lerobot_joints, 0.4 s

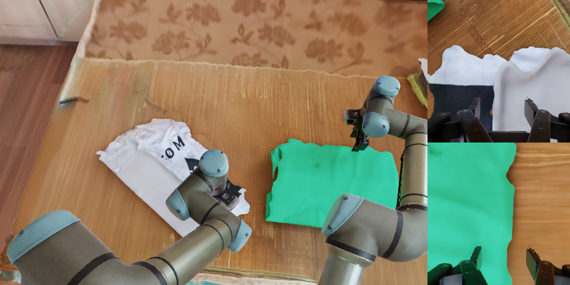R joints 71 -20 31 -98 -92 74, 860 -456 67, -7 0 -100, 100 -3 -7, 60. L joints 54 -60 104 -134 -90 -88, 556 61 108, 0 1 -100, -80 61 1, 60. Camera 130 26 1257, 50 4 -86, 8 -100 0
{"right_j1.pos": 71.5, "right_j2.pos": -19.7, "right_j3.pos": 30.8, "right_j4.pos": -97.6, "right_j5.pos": -91.5, "right_j6.pos": 74.0, "right_grip.pos": 68, "left_j1.pos": 54.0, "left_j2.pos": -60.5, "left_j3.pos": 104.1, "left_j4.pos": -134.0, "left_j5.pos": -89.9, "left_j6.pos": -88.2, "left_grip.pos": 69}

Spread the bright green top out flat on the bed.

{"right_j1.pos": 71.2, "right_j2.pos": -18.6, "right_j3.pos": 30.1, "right_j4.pos": -97.6, "right_j5.pos": -91.7, "right_j6.pos": 73.7, "right_grip.pos": 68, "left_j1.pos": 53.8, "left_j2.pos": -59.8, "left_j3.pos": 104.8, "left_j4.pos": -135.4, "left_j5.pos": -89.9, "left_j6.pos": -87.9, "left_grip.pos": 69}
